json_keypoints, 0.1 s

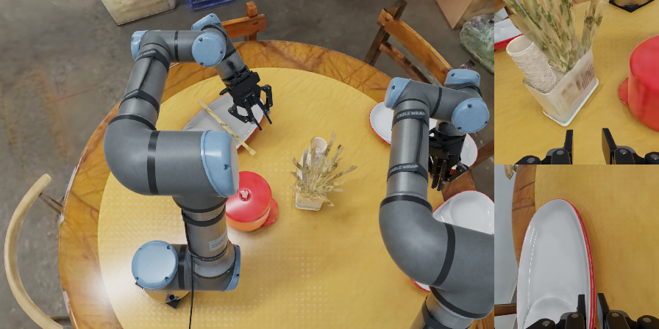R 574 -292 142, -53 -33 -78, 23 83 -51, 14. L 481 212 186, -26 -73 -64, -86 48 -19, 30. Camera -25 -24 1316, 31 18 -93, 50 -87 0
{"right": {"points": [638.3, -252.2, 235.5, 570.4, -305.9, 150.7, 578.2, -277.2, 133.2]}, "left": {"points": [513.2, 298.8, 262.0, 460.0, 223.8, 181.0, 503.0, 199.9, 190.4]}}

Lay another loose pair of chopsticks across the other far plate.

{"right": {"points": [638.4, -252.2, 235.5, 570.4, -305.9, 150.7, 578.2, -277.5, 133.3]}, "left": {"points": [524.9, 288.8, 223.1, 457.4, 194.2, 184.3, 499.0, 171.3, 199.8]}}
